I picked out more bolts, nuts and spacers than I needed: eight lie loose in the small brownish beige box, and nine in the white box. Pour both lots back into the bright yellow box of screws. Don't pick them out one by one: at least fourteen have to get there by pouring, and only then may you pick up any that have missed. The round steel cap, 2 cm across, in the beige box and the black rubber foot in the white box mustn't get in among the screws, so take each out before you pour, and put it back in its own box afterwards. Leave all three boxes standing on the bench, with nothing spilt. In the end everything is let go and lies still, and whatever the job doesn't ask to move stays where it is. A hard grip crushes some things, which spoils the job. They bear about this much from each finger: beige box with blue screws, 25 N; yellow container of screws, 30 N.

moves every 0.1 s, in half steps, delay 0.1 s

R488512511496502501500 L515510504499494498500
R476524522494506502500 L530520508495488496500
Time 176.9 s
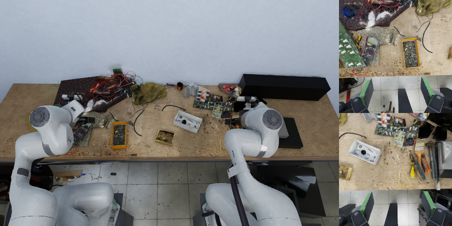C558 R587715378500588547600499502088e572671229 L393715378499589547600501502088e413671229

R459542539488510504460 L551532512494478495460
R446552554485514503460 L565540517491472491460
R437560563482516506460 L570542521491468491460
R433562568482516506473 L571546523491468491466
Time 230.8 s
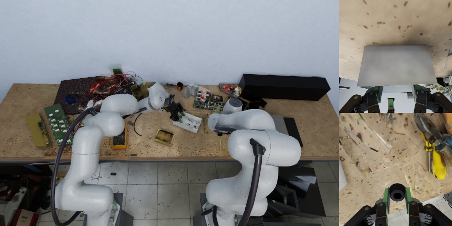C558 R587793400499600499591500459031e577649315 L526804435561575473539501592055e424700365

L497506500502502503532
L499504498501500502520
L499504498501500502519
L499504498501500502519
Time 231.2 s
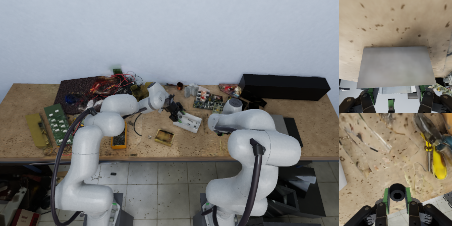C558 R587793400499600499591500459031e577649315 L526804435560575474540500592069e424700365

L499504498501500502519
L499504498501500502519
L499504498501500502519
L499504498501500502519
L499482498501500502519
L499460498501500502519
L497416500499500506519
L496376498495500511519
L491354494489500525519
L486352491482500540519
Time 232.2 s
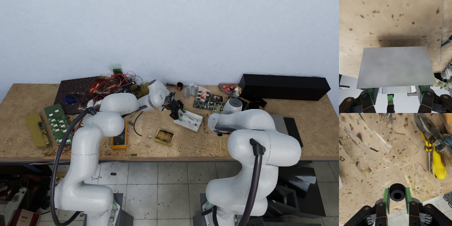C558 R587793400499600499591500459031e577649315 L526796436559576474540500592069e425697363

L460376489480500551519
L441402491480500554519
L419434494482500547519
L405458495483498542519
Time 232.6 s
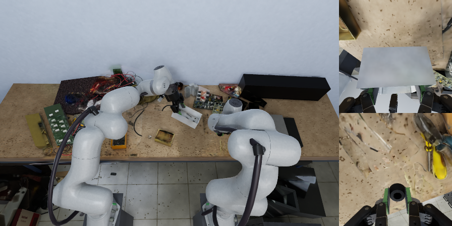C558 R587793400499600499591500459031e577649315 L520776433538586465540519590069e430690359

L396470496484498536519
L418478496487498527519
L418476493490498524519
L416474490492500523519
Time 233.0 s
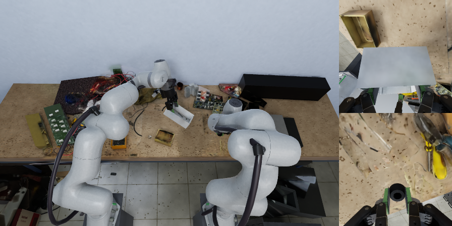C558 R587793400499600499591500459031e577649315 L508774433526588460537529588069e430690358

L402472484490500524519
L417472484491498521519
L409470484491498521519
L403470482491500521519
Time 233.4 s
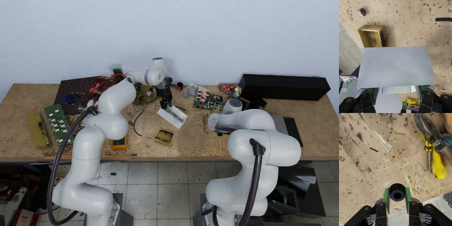C558 R587793400499600499591500459031e577649315 L499772433518589457536534587069e429688358

L393472479490500524519
L411474480491500519519
L409474477492500520519
L402476474492502520519e486462481
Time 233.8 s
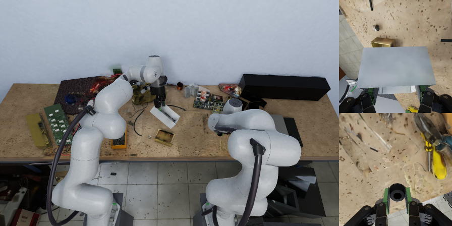C558 R587793400499600499591500459031e577649315 L487770432511588455533540586069e427687358

L390476471492504523519
L408476473494504519519
L407474471492504520519
L404476471492506520519
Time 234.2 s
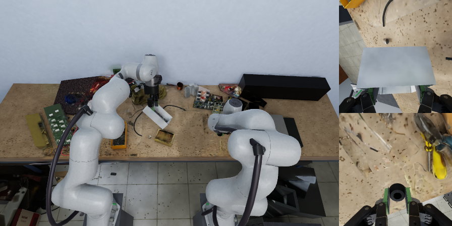C558 R587793400499600499591500459031e577649315 L474768431503588452529545584069e425684357

L393476469491506521519
L411480473491504519519
L407478471491504519519
L402478470491504519519
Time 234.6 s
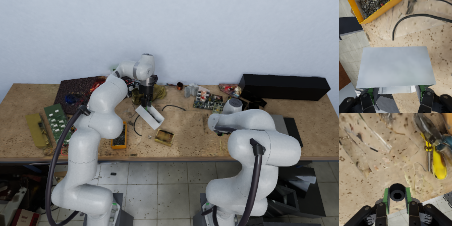C558 R587793400499600499591500459031e577649315 L462767430494586450527549583069e424682355

L390476468491506521519
L409478470493504517519
L406476469491504519519
L403476469491506519519
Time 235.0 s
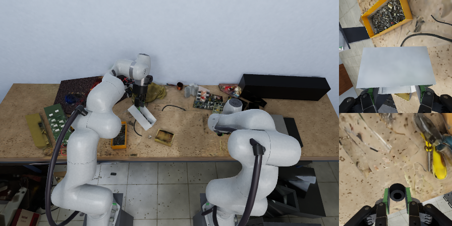C558 R587793400499600499591500459031e577649315 L451766429487585449524553581069e422680355

L392476467489506523519
L412480470491504519519
L409480470491504519519
L403480469491504519519
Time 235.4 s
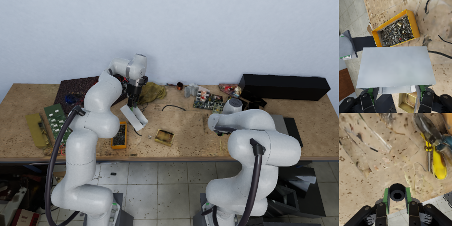C558 R587793400499600499591500459031e577649315 L439765428479582447520557580069e421679354

L392478467491506521519
L412478467490504517519
L412478467491504519519
L407478467491504521519
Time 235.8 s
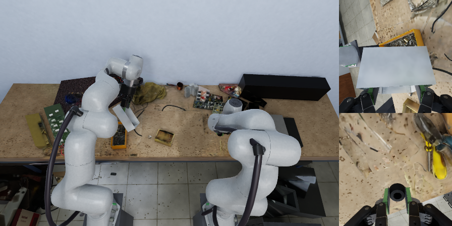C558 R587793400499600499591500459031e577649315 L427764426471578445517561578069e419677353

L395478468490506524519
L415480468491504519519
L412482467490504524519
L407482467488504531519
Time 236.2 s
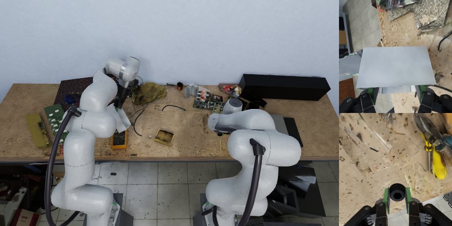C558 R587793400499600499591500459031e577649315 L414764425462573444511564576069e418676353

L409482467487504534519
L427488471487504539519
L444496477485502548519
L479504485486500555519
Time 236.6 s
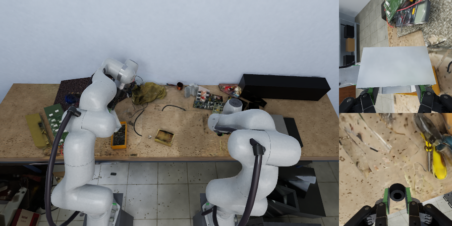C558 R587793400499600499591500459031e577649315 L402763422449563442502569573069e419678354

L510514493486500559519e571586540
L533510498495498561519e579586537
L544500500503500562519
L547488493512500561519
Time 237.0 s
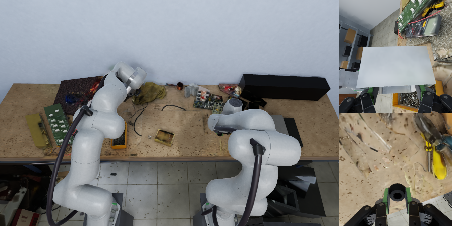C558 R587793400499600499591500459031e577649315 L405765420434545440484570570069e427685357

L544478485520500558519
L539476479524502554519
L537476476526504553519
L535482470526508553519
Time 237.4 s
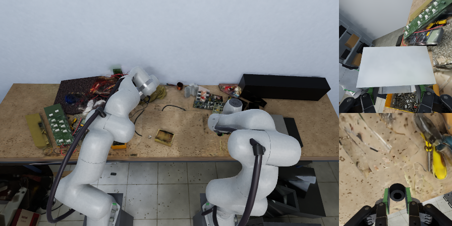C558 R587793400499600499591500459031e577649315 L414764419423534446470555578069e437690356

L536488464524510554519
L536496461524512554519
L535500460524514554519
L520498470516510543519
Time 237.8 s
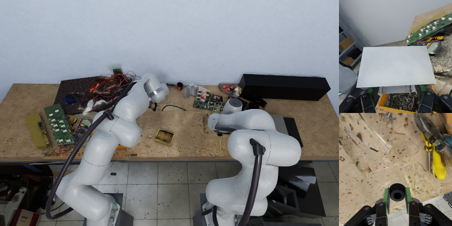C558 R587793400499600499591500459031e577649315 L422765414413522455464536586069e445691353

L514500472513510538519
L509498479513510535519
L508498480514508532519
L506496481511508529519
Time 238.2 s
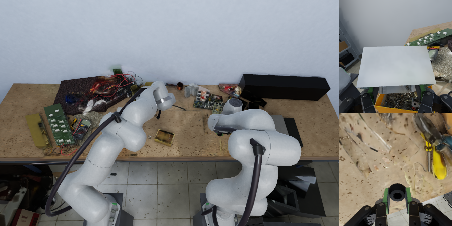C558 R587793400499600499591500459031e577649315 L427767411408512462465525590069e450694351

L505496484507506527519
L502494486506506525519
L503496488505504524519
L505496489503504525519
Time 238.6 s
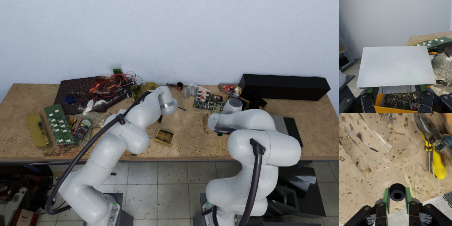C558 R587793400499600499591500459031e577649315 L429768410407506465467519592069e453696350

L505498489503504525519
L503496493504504522519
L502494496505502516519
L499490498504500512519
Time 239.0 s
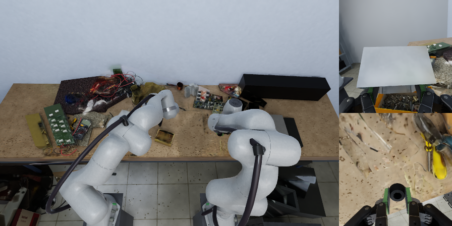C558 R587793400499600499591500459031e577649315 L430769408405499468468516593069e455699350

L497488500501498509519
L496486501501498509519
L496486501501498509519
L497492502502498506519
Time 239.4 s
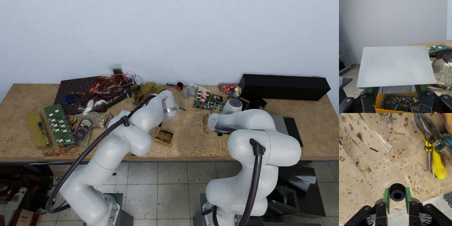C558 R587793400499600499591500459031e577649315 L430768408405497468468515593069e456700350

L498498501501498504519
L498502501501500502519
L500502500500500500519
L500502500500500500519
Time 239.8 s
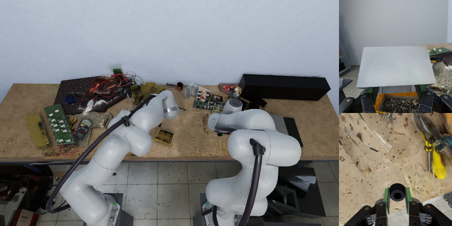C558 R587793400499600499591500459031e577649315 L430768408406495467467513593069e456701350

L500500500500500500519
L500498500500500500519
L500500500500500500519
L499500498500500500519
L499500498500500500519
L499500498499500498519
L499500498499500498519
L486492498499502486519
L474482499500502473519
L458472496498504457519
L446462490497504445519
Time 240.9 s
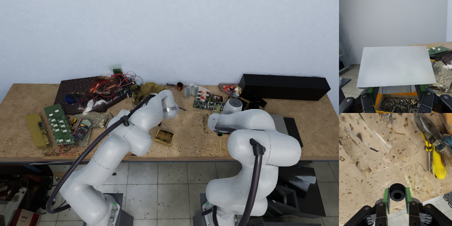C558 R587793400499600499591500459031e577649315 L429768410405499468468514594069e454698350

L448456483497506438519
L455458476496506434519
L481466474496506434519
L504476475496506434519
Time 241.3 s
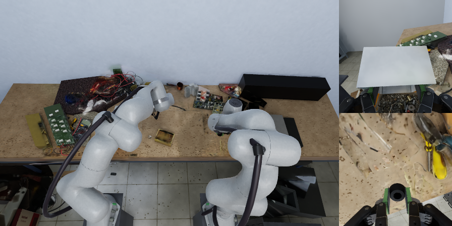C558 R587793400499600499591500459031e577649315 L422761413408527470476522595069e444679345

L536486481496508436519
L562494490496508436519
L584500496495508442519
L594502501497508448519
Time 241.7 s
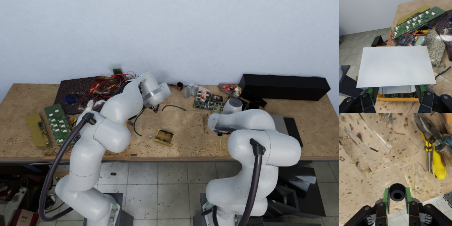C558 R587793400499600499591500459031e577649315 L428758413419552473486528595069e436668339

L595502505496506454519
L599500510497504455519
L602498518497504455519
L604496521498504457519
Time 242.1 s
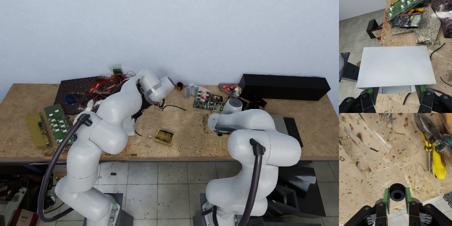C558 R587793400499600499591500459031e577649315 L439759414428565474493530595069e435666337

L583496516497504465519
L586498517497504465519
L592502517496504464519
L605506522496504461519
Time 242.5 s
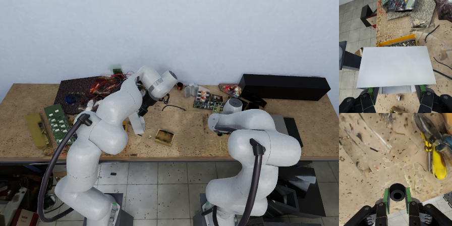C558 R587793400499600499591500459031e577649315 L452757417440576476500530595069e435666337

L587506521496504468519
L591510523497504465519
L596512524496504464519
L608514526496504461519
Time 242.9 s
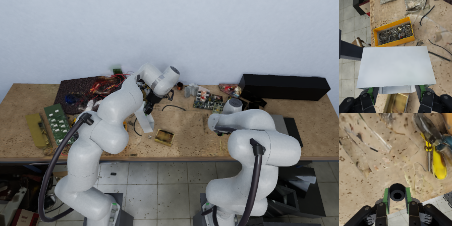C558 R587793400499600499591500459031e577649315 L463758419449583476505530595069e436667338

L588510523496502468519
L592510522498502467519
L598512523497504465519
L610512526496504461519
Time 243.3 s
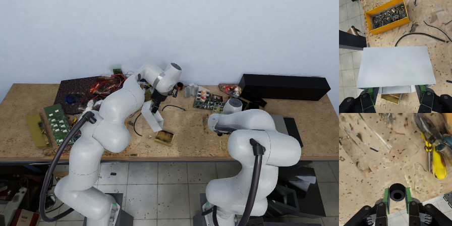C558 R587793400499600499591500459031e577649315 L476759422463590477511529595069e437670341

L591510523496504468519
L594510523498504467519
L599514524499504464519
L610514526499504461519
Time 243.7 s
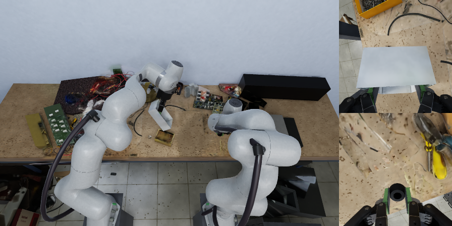C558 R587793400499600499591500459031e577649315 L488761425474594477516528595069e438674344

L591510520496504468519
L592512522497504465519
L599516524497504462519
L609518527498504457519
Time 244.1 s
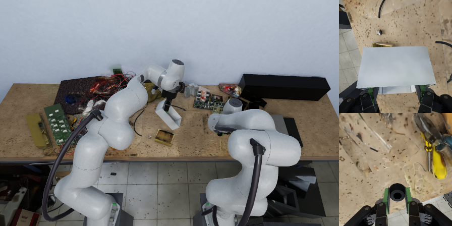C558 R587793400499600499591500459031e577649315 L499764427487596477521525594069e439678347

L612524528498504452519
L612528528498506447519
L589522524497504455519e501524519
L580526521498504452519e492518516
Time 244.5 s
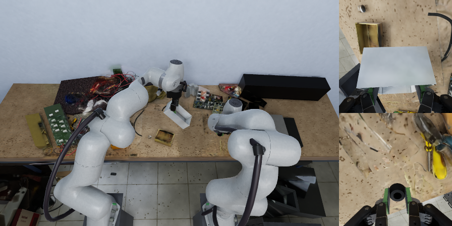C558 R587793400499600499591500459031e577649315 L512768430504597477527521594069e440681349

L575530522500506448519
L567538521500506443519
L552546514499506441519
L534556505498504440519
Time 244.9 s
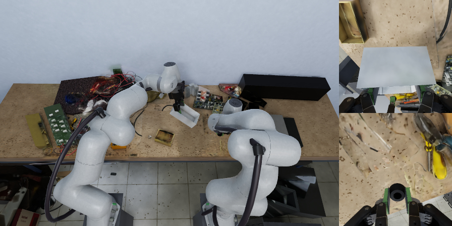C558 R587793400499600499591500459031e577649315 L521774434526593476534515593069e438685353

L520560503500504438519
L514570499500502448519
L512576496500502456519
L515570497500500466519
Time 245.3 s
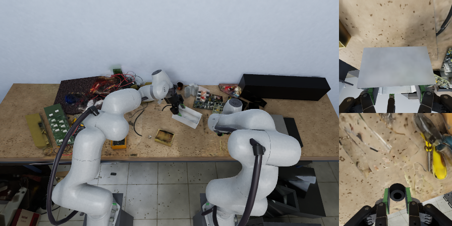C558 R587793400499600499591500459031e577649315 L523787435551582473540505591069e430689358

L520562498501498474519
L519548499501498484519
L519536499502496489519
L517520500501496492519
